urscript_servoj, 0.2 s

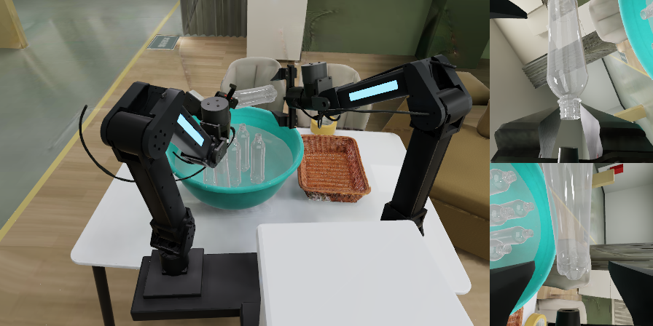R joints 28 93 58 14 -3 99, 433 -7 383, 79 50 -36, 40 2 92, 86. L joints -25 78 25 57 -22 -63, 381 140 404, 100 -7 4, 7 44 -90, 22. Camera -466 128 847, 78 -5 -62, -5 -100 1
servoj([0.4916, 1.6239, 1.0138, 0.2512, -0.0577, 1.7226]) # right
rq_move(0) # right
servoj([-0.4396, 1.3641, 0.4368, 0.9873, -0.3754, -1.0949]) # left
rq_move(188) # left

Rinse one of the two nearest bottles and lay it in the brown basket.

servoj([0.5022, 1.6691, 1.0472, 0.2654, -0.0303, 1.7217]) # right
servoj([-0.4398, 1.3631, 0.4376, 0.9856, -0.3763, -1.0952]) # left
rq_move(255) # left
